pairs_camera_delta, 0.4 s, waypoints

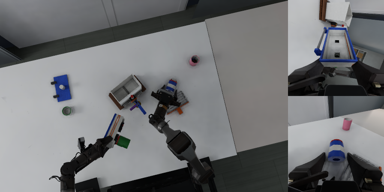R 142 -34 1493, 35 -72 60, 92 38 -8, 66. L -162 213 1252, 71 -47 53, 22 -56 -79, 76. Camera 1499, 0 -15 -99

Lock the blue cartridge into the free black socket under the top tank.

R: position x=+0 y=-4 z=+4 rotation rx=-0.9 ry=+1.2 rz=-1.8 grip=+1 | L: position x=+0 y=+0 z=+0 rotation rx=+0.0 ry=+0.0 rz=-0.1 grip=-41
